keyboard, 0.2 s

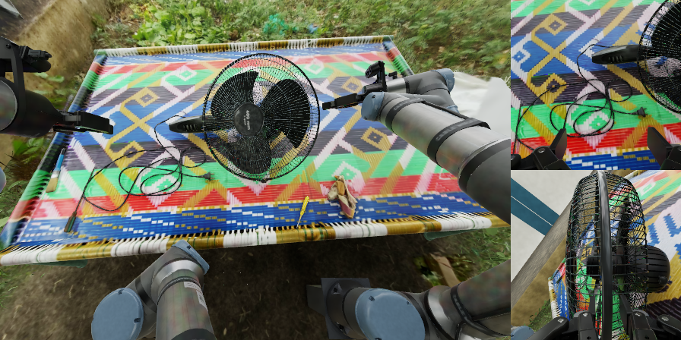R 239 479 509, -93 36 9, 34 72 60, 30. L -370 342 290, 0 88 48, 100 1 -2, 88. Camera 754, 0 88 48, 100 0 0

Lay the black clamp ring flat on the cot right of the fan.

R> a2 f1
